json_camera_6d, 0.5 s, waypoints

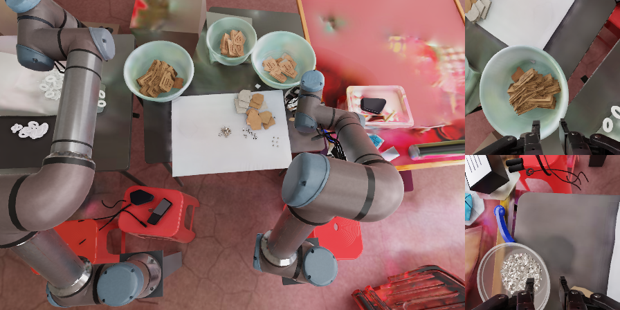R 327 -165 1154, 22 25 95, -96 25 15, 32. L -441 -352 928, 19 7 98, -74 67 9, 25. Camera 1108, 4 -30 -95
{"right": {"position": [0.327, -0.165, 1.154], "rotation": [0.200, 0.936, -0.289, -0.956, 0.251, 0.153], "gripper": 0.032}, "left": {"position": [-0.441, -0.352, 0.928], "rotation": [0.650, 0.738, -0.183, -0.735, 0.671, 0.095], "gripper": 0.025}}

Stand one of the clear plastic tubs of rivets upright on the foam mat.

{"right": {"position": [0.333, -0.160, 1.185], "rotation": [0.199, 0.937, -0.288, -0.956, 0.250, 0.154], "gripper": 0.032}, "left": {"position": [-0.441, -0.352, 0.928], "rotation": [0.649, 0.738, -0.184, -0.735, 0.671, 0.096], "gripper": 0.025}}
